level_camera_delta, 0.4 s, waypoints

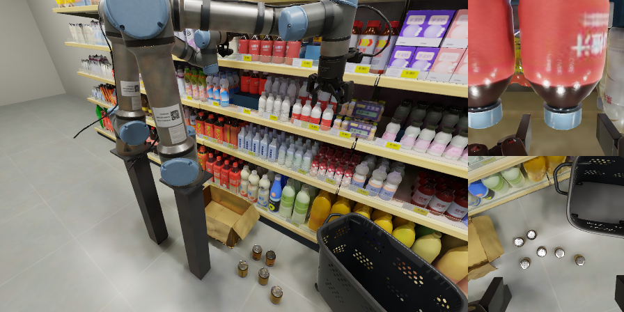R 312 245 684, 14 99 10, 57 0 -82, 88. L 45 35 1290, 62 -7 78, -78 0 62, 54. Camera 1298, 0 54 84, 100 0 0

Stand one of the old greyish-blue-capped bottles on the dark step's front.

R500500500500500500499 L515501519500500500499
